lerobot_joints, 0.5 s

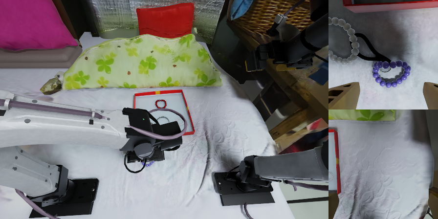R joints -12 77 97 -83 -6 -12, 278 -353 309, 47 0 -88, 1 -100 1, 94. L joints -76 95 61 -55 -11 -79, 100 40 63, 19 3 -98, 6 -100 -2, 65. Camera -75 -1 556, 61 -6 -79, -5 -100 3
{"right_j1.pos": -12.3, "right_j2.pos": 76.8, "right_j3.pos": 97.2, "right_j4.pos": -82.8, "right_j5.pos": -5.5, "right_j6.pos": -11.7, "right_grip.pos": 100, "left_j1.pos": -76.3, "left_j2.pos": 94.8, "left_j3.pos": 60.8, "left_j4.pos": -54.7, "left_j5.pos": -10.9, "left_j6.pos": -79.1, "left_grip.pos": 69}

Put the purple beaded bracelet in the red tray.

{"right_j1.pos": -12.3, "right_j2.pos": 76.8, "right_j3.pos": 97.2, "right_j4.pos": -82.8, "right_j5.pos": -5.5, "right_j6.pos": -11.7, "right_grip.pos": 100, "left_j1.pos": -76.9, "left_j2.pos": 100.9, "left_j3.pos": 54.4, "left_j4.pos": -44.0, "left_j5.pos": -10.7, "left_j6.pos": -79.5, "left_grip.pos": 70}
